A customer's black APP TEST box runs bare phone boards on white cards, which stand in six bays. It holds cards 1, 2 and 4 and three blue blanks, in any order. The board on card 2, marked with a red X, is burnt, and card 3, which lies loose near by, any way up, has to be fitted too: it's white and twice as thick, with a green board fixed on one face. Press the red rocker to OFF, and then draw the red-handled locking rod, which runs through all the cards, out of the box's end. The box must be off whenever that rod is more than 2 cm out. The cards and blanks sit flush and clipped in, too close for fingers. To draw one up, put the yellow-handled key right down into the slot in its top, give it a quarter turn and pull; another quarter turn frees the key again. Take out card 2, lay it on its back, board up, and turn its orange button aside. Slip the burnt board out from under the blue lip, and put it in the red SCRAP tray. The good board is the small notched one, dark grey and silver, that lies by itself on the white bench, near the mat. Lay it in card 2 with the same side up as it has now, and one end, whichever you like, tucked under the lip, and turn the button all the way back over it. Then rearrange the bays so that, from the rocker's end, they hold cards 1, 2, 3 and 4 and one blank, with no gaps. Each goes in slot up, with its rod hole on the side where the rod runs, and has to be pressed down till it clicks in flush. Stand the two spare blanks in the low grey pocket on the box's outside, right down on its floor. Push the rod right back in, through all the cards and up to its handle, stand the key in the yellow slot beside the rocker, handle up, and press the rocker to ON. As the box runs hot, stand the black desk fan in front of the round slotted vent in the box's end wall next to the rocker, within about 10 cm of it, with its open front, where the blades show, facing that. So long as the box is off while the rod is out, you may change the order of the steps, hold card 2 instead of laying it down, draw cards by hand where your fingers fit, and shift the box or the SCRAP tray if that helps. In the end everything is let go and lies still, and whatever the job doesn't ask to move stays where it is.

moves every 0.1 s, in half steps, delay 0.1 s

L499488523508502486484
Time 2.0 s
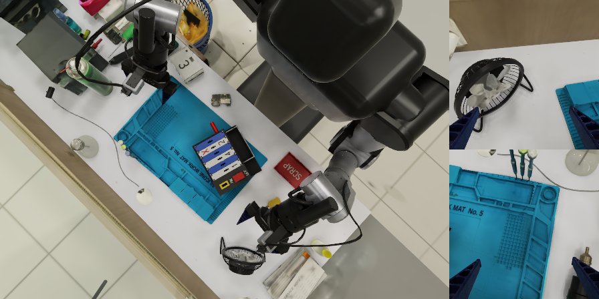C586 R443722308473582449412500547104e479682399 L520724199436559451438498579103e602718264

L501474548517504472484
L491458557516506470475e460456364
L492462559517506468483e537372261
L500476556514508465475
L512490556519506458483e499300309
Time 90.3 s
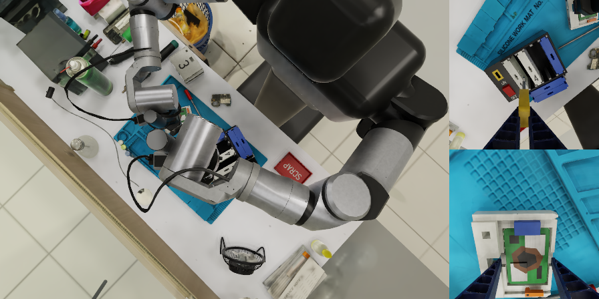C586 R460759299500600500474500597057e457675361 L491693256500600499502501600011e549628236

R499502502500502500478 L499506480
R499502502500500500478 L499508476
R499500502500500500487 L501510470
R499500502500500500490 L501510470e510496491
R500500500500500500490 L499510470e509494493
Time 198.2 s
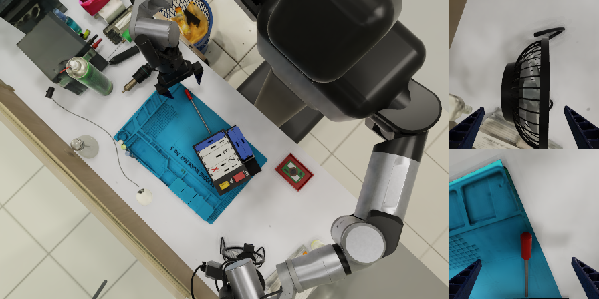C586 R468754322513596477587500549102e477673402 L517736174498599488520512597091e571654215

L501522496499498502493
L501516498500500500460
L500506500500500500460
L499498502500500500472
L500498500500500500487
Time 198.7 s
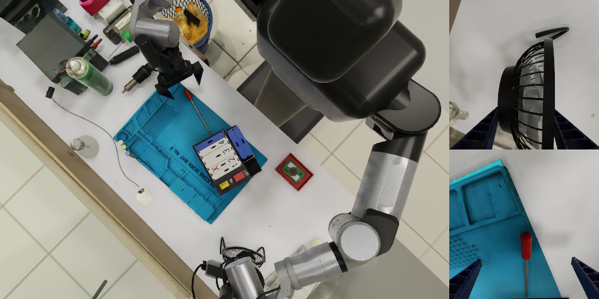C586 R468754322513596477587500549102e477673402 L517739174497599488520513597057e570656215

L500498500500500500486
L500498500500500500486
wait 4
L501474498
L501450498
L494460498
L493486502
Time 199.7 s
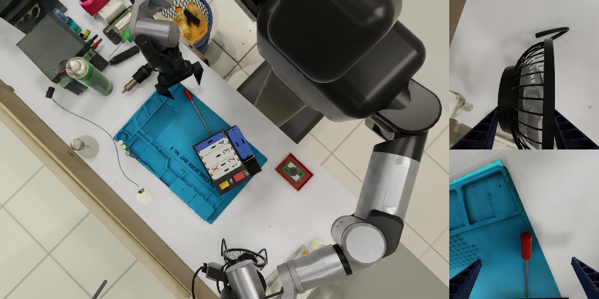C586 R468754322513596477587500549102e477673402 L517734173498599487520513597057e572653214

hold
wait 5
L505502530500486500490
L511502560502472501490
L511504549501482498490
L513504548501482498490
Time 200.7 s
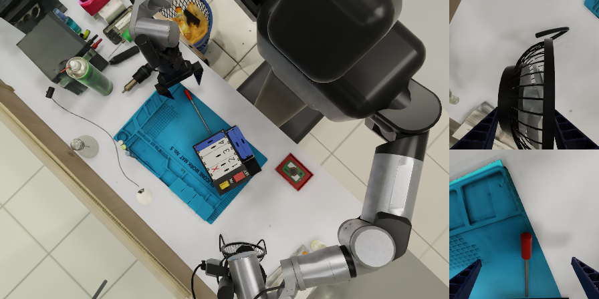C586 R468754322513596477587500549102e477673402 L517733180498599488508512599057e574652213

L515502560500472500490
L512504547501482498490
L512504547501482498490
L515502560500472500490
L513502550500482500490
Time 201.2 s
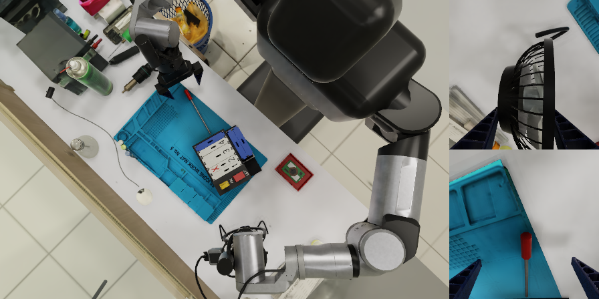C586 R468754322513596477587500549102e477673402 L520733194501599488484512598057e579651212

L513504548499482497490e510512497
L515504560499472497490e507514498
L508504552502482501490
L508502550500482500490
L515502560498470499490
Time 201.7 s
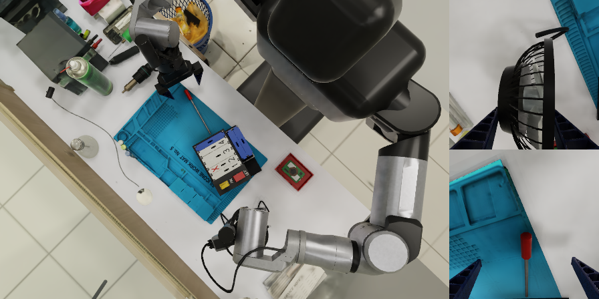C586 R468754322513596477587500549102e477673402 L523734207504599488465512593057e580652211

L511504549500482500490
L506518528501494498490
L506530517500492500490
L504532512
L503524503
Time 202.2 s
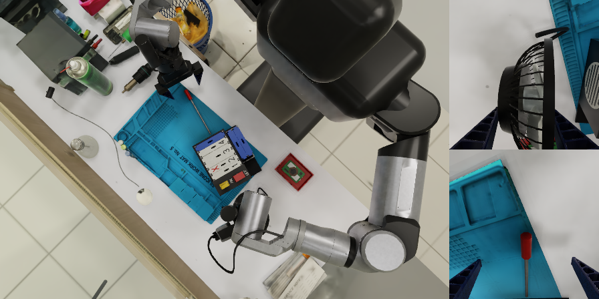C586 R468754322513596477587500549102e477673402 L525737216506599489452513587057e580653211

L500512500
L503506499
L502504501500500500527
L500502500500500500527
L502502501501500498520
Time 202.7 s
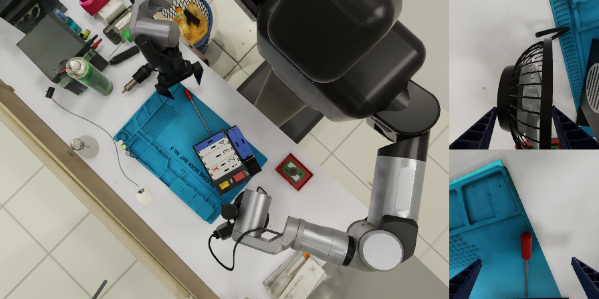C586 R468754322513596477587500549102e477673402 L525739216506599489452513587071e580654211

L503502499
hold
hold
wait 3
L499468504
L495436507
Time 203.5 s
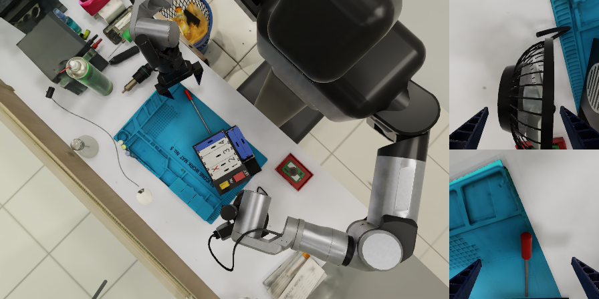C586 R468754322513596477587500549102e477673402 L525738217507599489452513587083e580654211

L487416506
L491418507
L494450504
L496484500
hold
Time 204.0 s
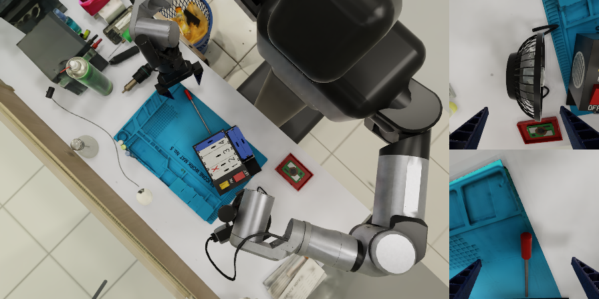C586 R468754322513596477587500549102e477673402 L524723218506599489452513587083e579647212

hold
L487480529503500503478
L474460561507500505478
L464468572506502507463
L467488569505502504474
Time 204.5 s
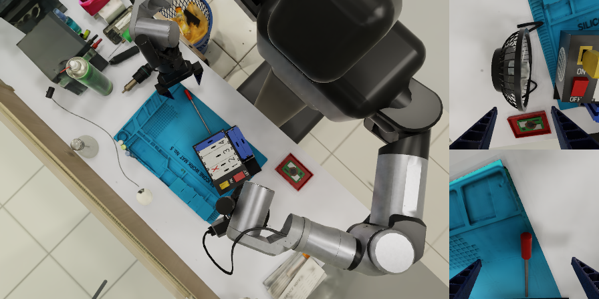C586 R468754322513596477587500549102e477673402 L521719225505600492451509587057e577646213

L474498561506502502486
L473506558505502504477e472492513
L473514554505500504478e474494511
L481516544505502504487
L489524524503500503482
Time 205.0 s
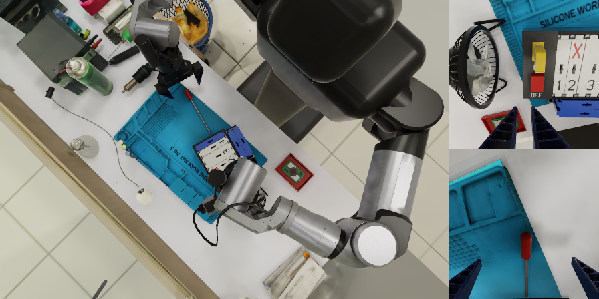C586 R468754322513596477587500549102e477673402 L514720240502600497452504587017e570645215

L496530511502500501484
L499530508502500501495
L496524505
L498520506
L498516506
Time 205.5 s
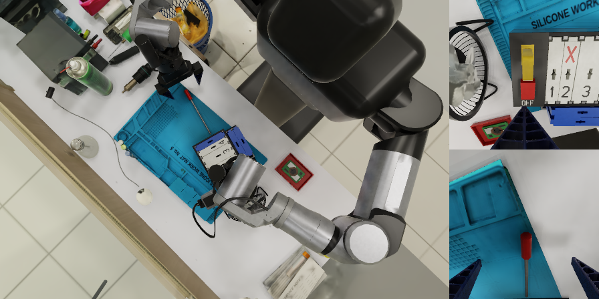C586 R468754322513596477587500549102e477673402 L513726243501600498451502587000e568648216

L499514504
L499514504502500501500
L497514503
L497514503
L497508501
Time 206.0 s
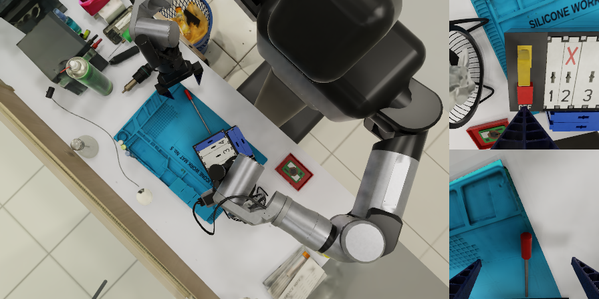C586 R468754322513596477587500549102e477673402 L513730244501600499451501587000e568650216

hold
hold
hold
hold
R501508498500500500460
R503516497500500500460
